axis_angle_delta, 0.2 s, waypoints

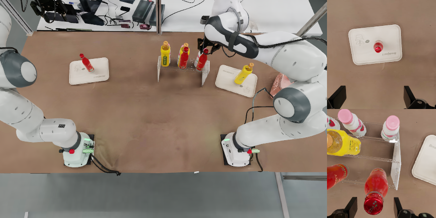R 470 -287 362, 0 0 -100, 2 -100 0, 59. L 569 536 478, -8 -5 -100, 7 -100 4, 87. Camera -201 -21 1158, 36 -2 -93, 0 -100 2

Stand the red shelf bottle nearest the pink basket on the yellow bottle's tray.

right position: 0.2 0.3 -0.1; rotation: 0.77 0.27 0.57 0.2; gripper: 5.9
